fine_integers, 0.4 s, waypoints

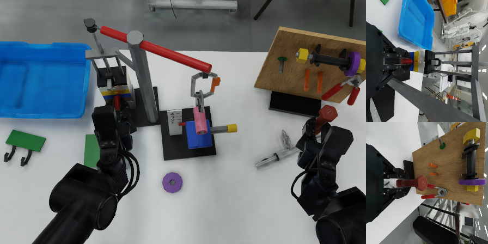R 490 -341 110, 81 -28 -52, -32 -95 0, 23. L 541 199 107, 86 10 -50, 12 -99 1, 18. Camera 171 15 1012, 33 0 -94, 1 -100 0
48962,-34083,11018,25677,-4229,14470,2260,54147,19930,10668,-26688,-1701,-15433,1803

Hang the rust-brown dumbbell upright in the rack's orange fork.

51458,-30339,12670,26360,-2621,15052,1048,54444,19930,10843,-26674,-1560,-15460,532
